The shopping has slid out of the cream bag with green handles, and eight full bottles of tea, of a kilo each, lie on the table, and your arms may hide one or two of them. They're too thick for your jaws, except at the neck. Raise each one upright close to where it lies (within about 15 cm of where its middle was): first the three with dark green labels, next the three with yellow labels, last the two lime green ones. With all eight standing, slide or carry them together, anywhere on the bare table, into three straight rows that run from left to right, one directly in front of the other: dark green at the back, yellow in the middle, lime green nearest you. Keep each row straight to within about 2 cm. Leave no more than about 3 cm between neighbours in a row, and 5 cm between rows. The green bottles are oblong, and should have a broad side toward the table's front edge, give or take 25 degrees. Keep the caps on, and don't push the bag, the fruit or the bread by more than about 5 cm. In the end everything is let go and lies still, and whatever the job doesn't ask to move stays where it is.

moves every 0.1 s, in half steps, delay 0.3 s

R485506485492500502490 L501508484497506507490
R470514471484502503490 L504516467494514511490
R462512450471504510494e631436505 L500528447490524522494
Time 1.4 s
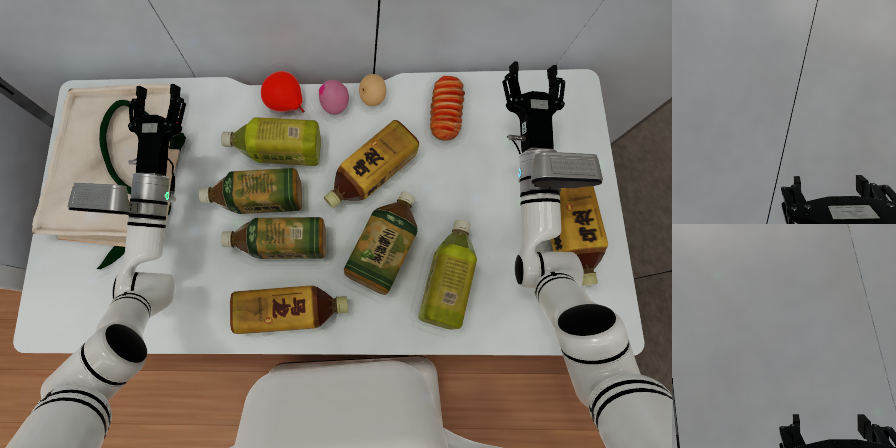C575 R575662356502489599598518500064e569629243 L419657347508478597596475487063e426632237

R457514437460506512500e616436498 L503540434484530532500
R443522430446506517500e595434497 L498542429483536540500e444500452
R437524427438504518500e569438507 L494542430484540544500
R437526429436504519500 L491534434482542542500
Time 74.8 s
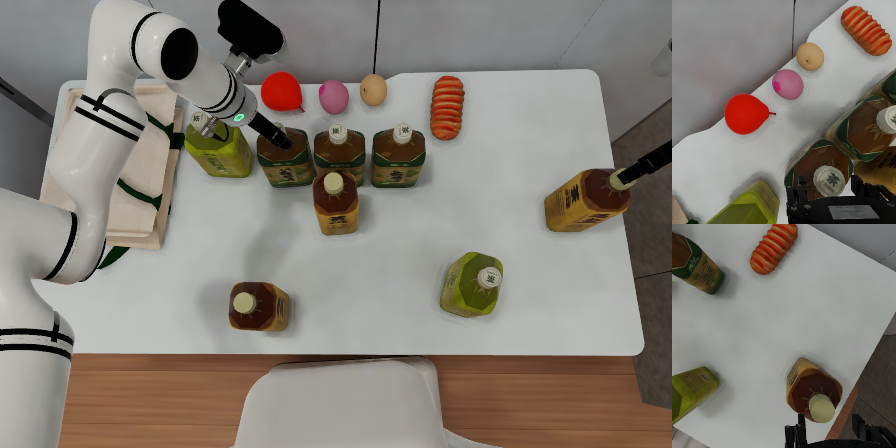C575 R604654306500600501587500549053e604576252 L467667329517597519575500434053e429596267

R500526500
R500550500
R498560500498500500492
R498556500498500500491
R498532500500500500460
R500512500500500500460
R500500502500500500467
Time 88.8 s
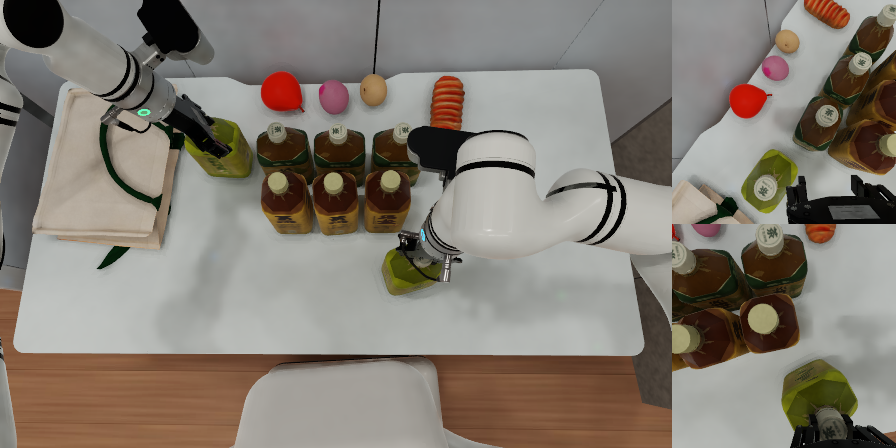C575 R524664276500600500597500475029e575593267 L446653322521597514559499420053e411586263

R439508512 L466514535502472502500
R460514506 L485520527502490500500
R484520501 L496514513
R494520501 L503502505
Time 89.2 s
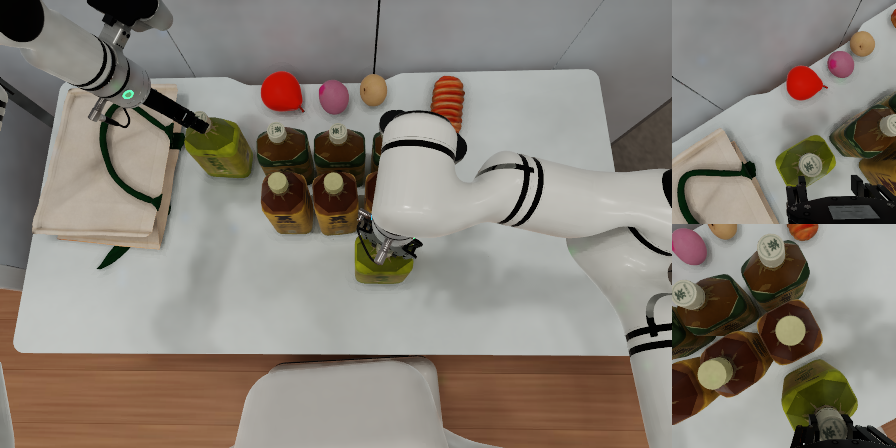C575 R511664280500600500589500454029e562592270 L435655331513597522585500448053e411586263

R498514500500500500526 L507496503
R500508498500500500526 L505496503
R500504498500500500521 L505498503
R500504498500500500505 L505498503
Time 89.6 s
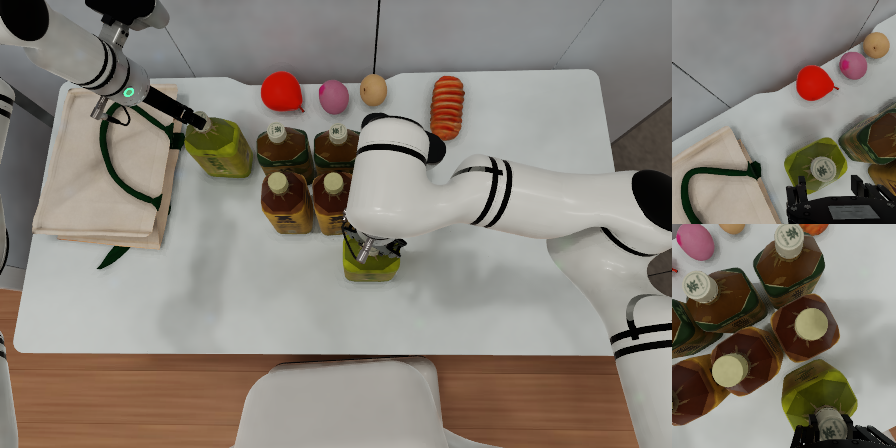C575 R507668281500600500589500454032e558593270 L433657333513597522587500450053e412586264

R500504498 L502498502
R500504498
R502504498
hold
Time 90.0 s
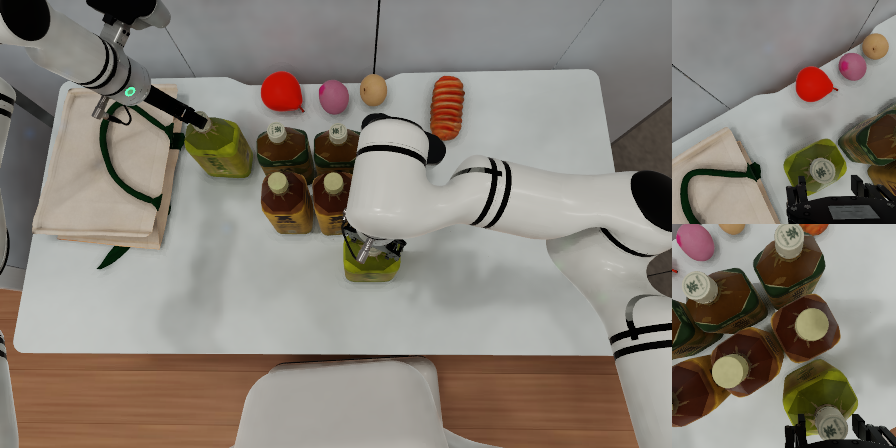C575 R507668281500600500589500454053e558593270 L433657333513597522586500450053e413586264

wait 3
R506476501 L505522507
R511452502 L509546513
R545434513504500497500 L508556509498500500491
R578430521507500496500 L508552509498500500491
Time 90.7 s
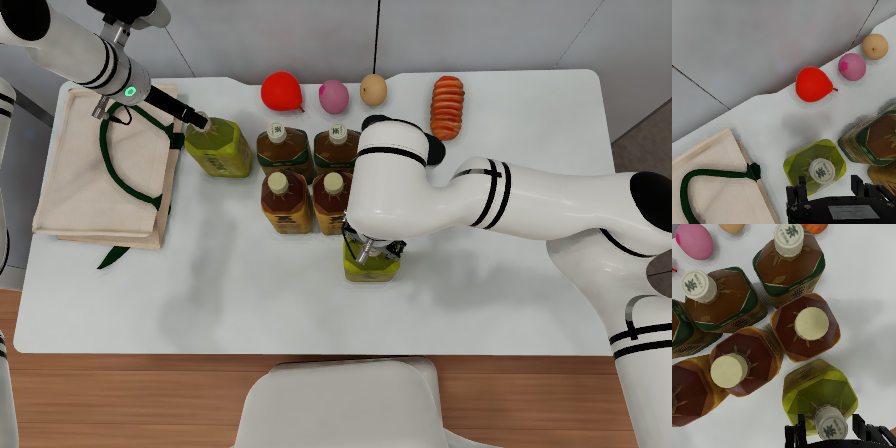C575 R507667280500600500589500454053e559593270 L434658334513597523587500450053e413587264

R608434530513502493500 L505530505500502500460
R623440533515502493500 L504510501500502500460
R631448533515502493500 L498502500500500502467
R635452532515502493500e611448462 L498500498500500502471
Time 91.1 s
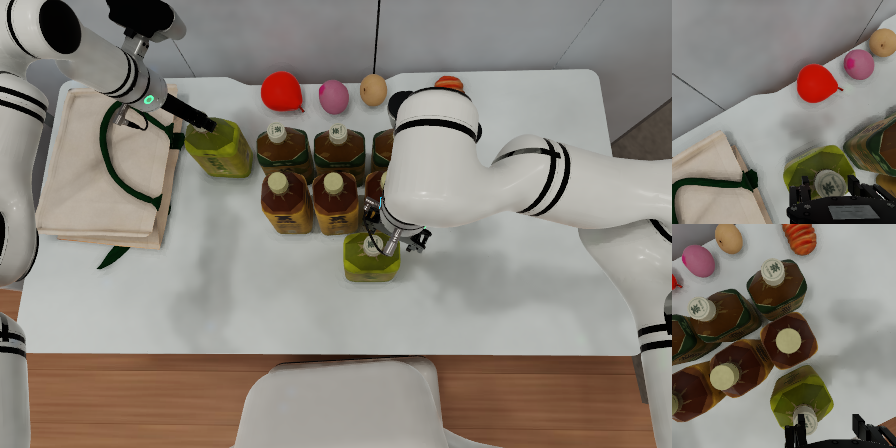C575 R519654283501600504589501455053e569586270 L436667336513597522586500449034e417590265

R624464529511504494500e599450456 L498494498500500500471
R610470529509504494500 L498488498500500500471
R576494522505504497500 L498482500
R545512513 L499474506
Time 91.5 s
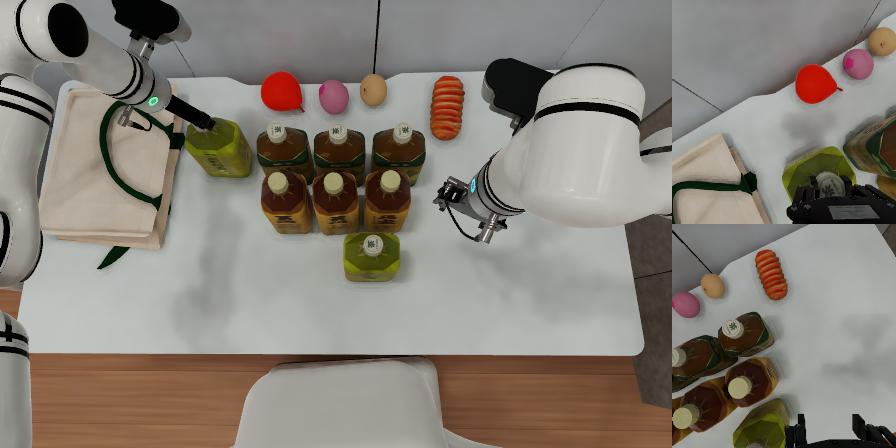C575 R541646288504599513590502456053e585580266 L436667336513597523586500449029e417590265

R520512506 L502478508
R509502502 L504486507
L505492507
L505492505
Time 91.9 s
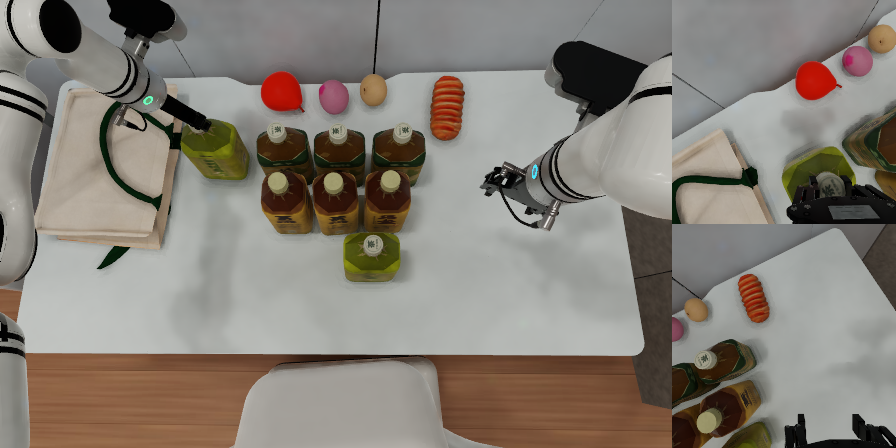C575 R554645292506599516589502454053e595577259 L434665335512597522586500449029e417589265

L503492505
L503492505
L501496504
L501496504
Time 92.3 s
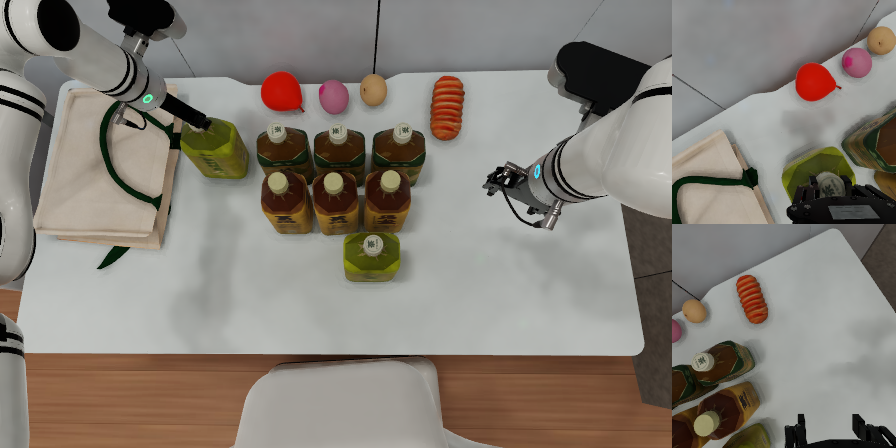C575 R554645292506599516589502454053e596578259 L435665335513597522586500449029e417589265

L501498504
hold
hold
hold
hold
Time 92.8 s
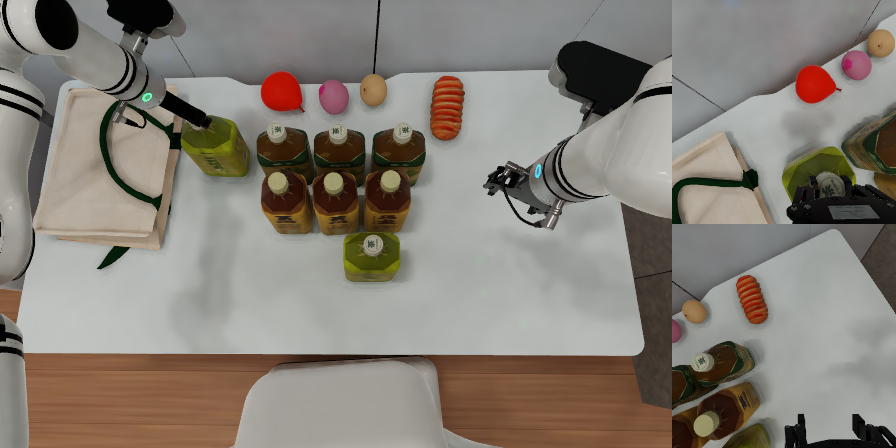C575 R554645292506599516589502454053e596577259 L435664336513597522586500449029e415589265

hold
L504498477
L508498456
L507504421498498500490
L503508400
L503510389496498501490
L504510387
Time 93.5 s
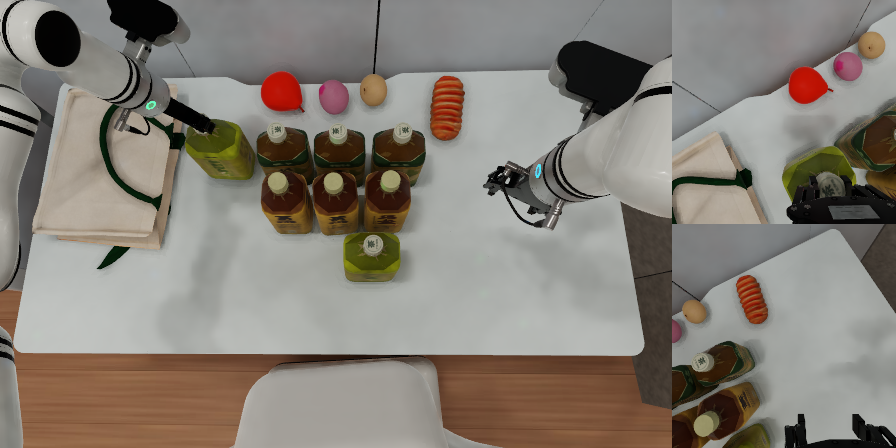C575 R554645292506599516589502454053e596577259 L438663328513596524587501450029e409592260

L512508385498496500490
L518506386498494500490
L522506404
L523506422500498502490e498530480
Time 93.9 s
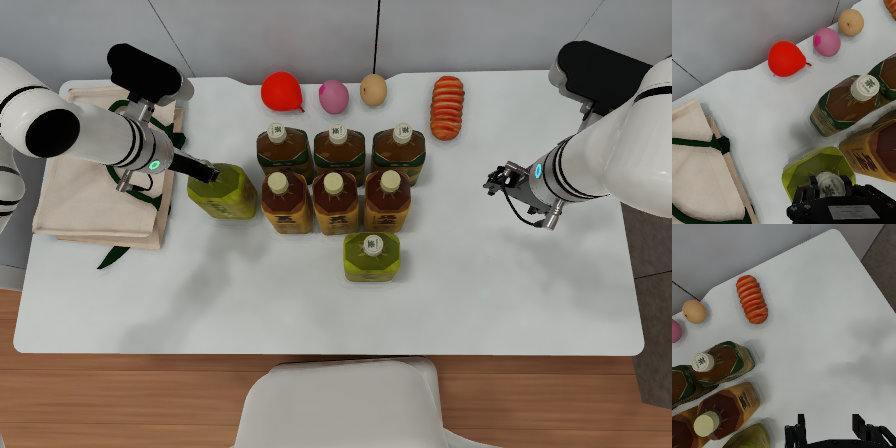C575 R554645292506599516589502454053e596577259 L442663306513596523588500452029e398598251

L534504436e511530496
L544504442500498500490
L560504453
L573502465500498500490
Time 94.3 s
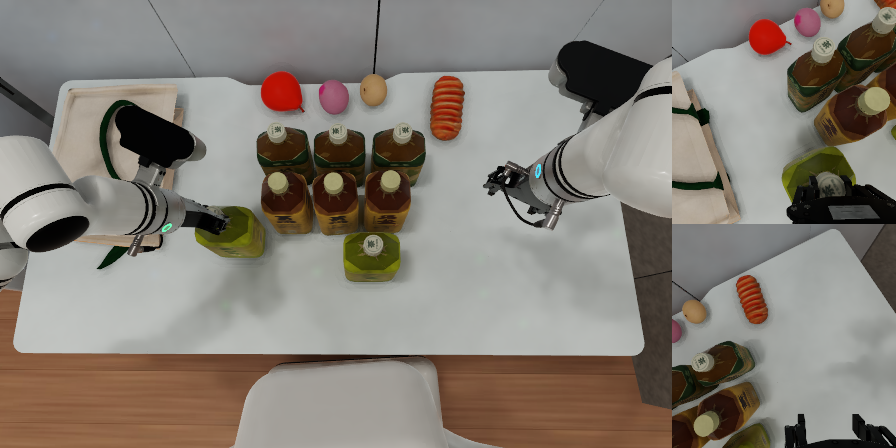C575 R554645292506599516589502454053e596577259 L448663289511596524589501454029e397602247

L590498482
L602498490
L597498497
L590498501
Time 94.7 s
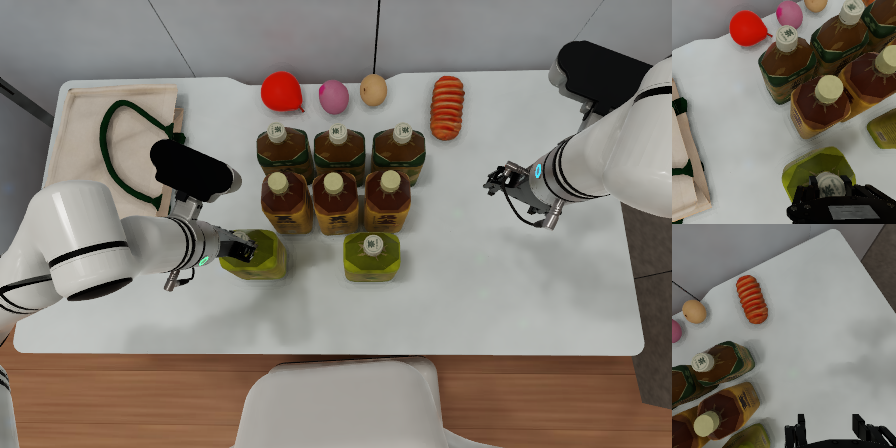C575 R554645292506599516589502454053e596577259 L461664282511597523590500457029e406606253

L559506501
L535514499
L512520500
L504520499e498502498
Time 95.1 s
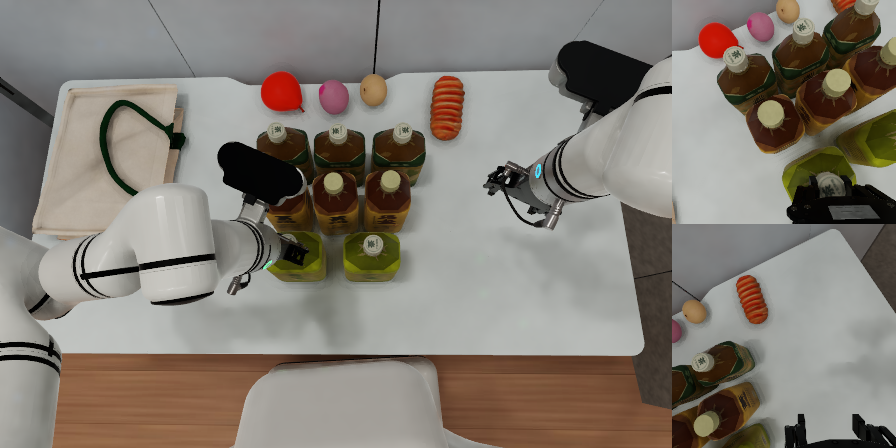C575 R554645292506599516589502454053e596577259 L477664281512597523590500455029e419606260

L500514500500500500525e494498499
L496506501500498500525
L496504501500498502521
L495506497498498502505
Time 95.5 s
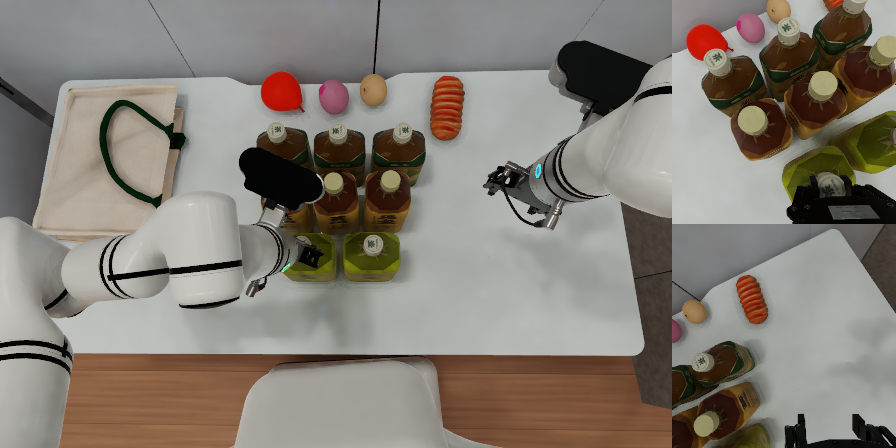C575 R554645292506599516589502454053e596577259 L480667281512596524589500455031e422607261

L495506495
L493506495
L495506495
L497504496
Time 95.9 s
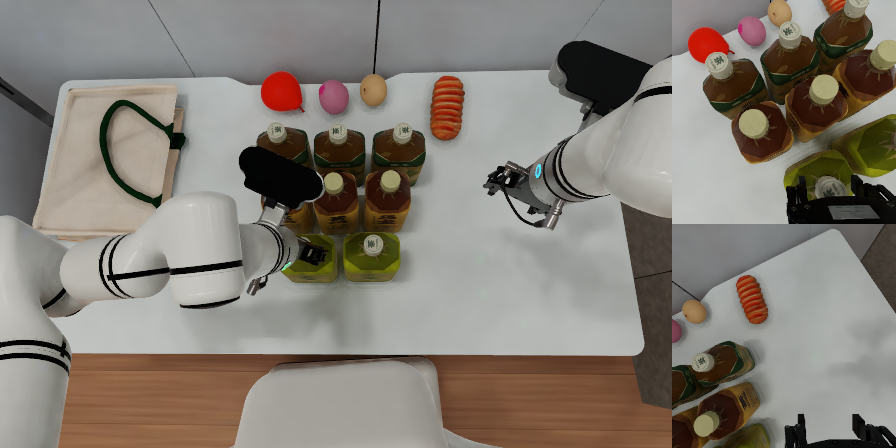C575 R554645292506599516589502454053e596577259 L480667282512596525589500455053e422607261

hold
hold
hold
hold
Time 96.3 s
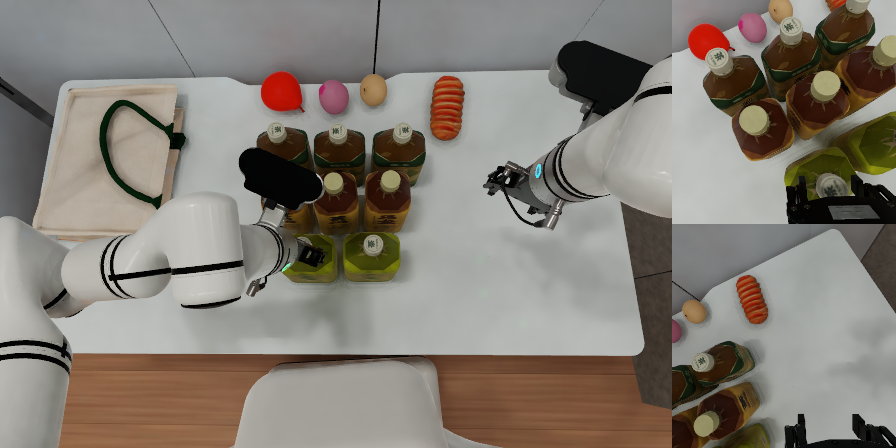C575 R554645292506599516589502454053e596577259 L480668282511596524590501456053e422606261

L496480499500500500510
L491458498500500500510
L463438507502500502506
L438430514503500505500
L409434526504498509500
L398440530504498511500e424424488
L386448533503496514500e416422478
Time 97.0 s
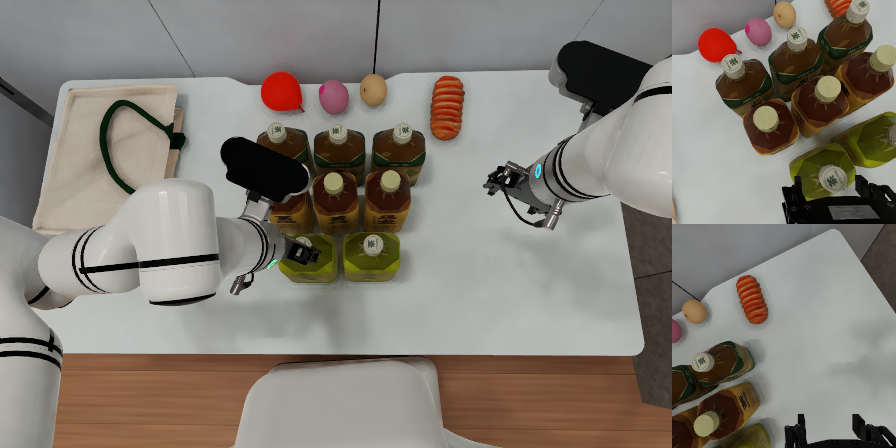C575 R554645292506599516589502454053e596577259 L475659282511597523590501456062e419602262

L385450537505494513500
L401464534504494509500
L414478527501496506500
L443498519e459478467
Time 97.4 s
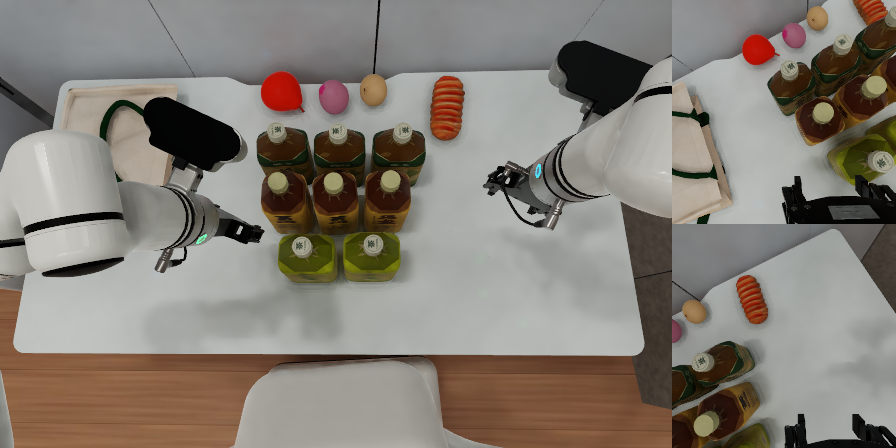C575 R554645292506599516589502454053e596577259 L453646288502597526590510457062e405589259

L466514515e471486477
L485512507
L493504504
hold
